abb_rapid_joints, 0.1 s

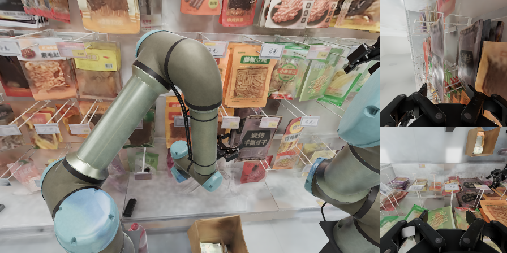R joints 44 -127 111 -95 -72 -42, 368 -432 831, 45 0 -89, -1 100 0, 88. L joints 37 -43 124 -96 101 -183, 459 -100 472, 42 -87 26, 90 43 0, 88. Camera -255 203 1042, 82 -10 -57, -8 -99 6
T_ROB_R: MoveAbsJ [44.4,-126.7,111.1,-94.6,-71.5,-41.7], vmax, fine, tool0;
T_ROB_R: g_MoveTo 87.6;
T_ROB_L: MoveAbsJ [37.3,-43.3,123.8,-96.2,101.2,-182.5], vmax, fine, tool0;
T_ROB_L: g_MoveTo 87.6;

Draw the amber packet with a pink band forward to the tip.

T_ROB_L: MoveAbsJ [36.9,-44.5,130.8,-99.2,87.6,-179.6], vmax, fine, tool0;
T_ROB_L: g_MoveTo 87.2;
